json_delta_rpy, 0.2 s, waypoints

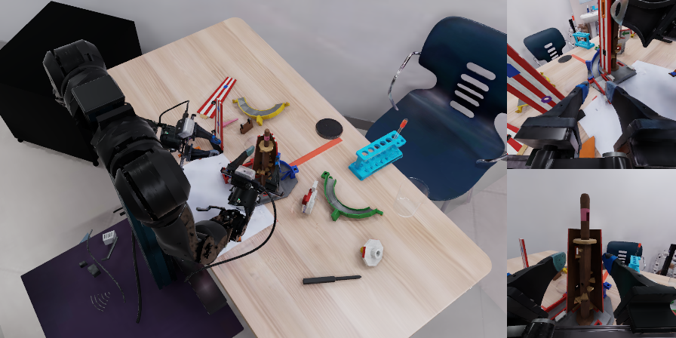R 325 -20 166, 82 47 32, 49 -87 1, 61. L 262 109 95, 75 -63 -20, -66 -72 -20, 26. Camera -98 -572 1094, 33 47 -82, 83 -56 1

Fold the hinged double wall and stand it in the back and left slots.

{"right": {"position": {"x": 0.0, "y": 0.2, "z": 0.0}, "rotation": {"roll": -0.1, "pitch": 0.0, "yaw": -0.1}, "grip": 0.60}, "left": {"position": {"x": 0.0, "y": 0.1, "z": 0.1}, "rotation": {"roll": -0.1, "pitch": 0.0, "yaw": -0.1}, "grip": 0.29}}
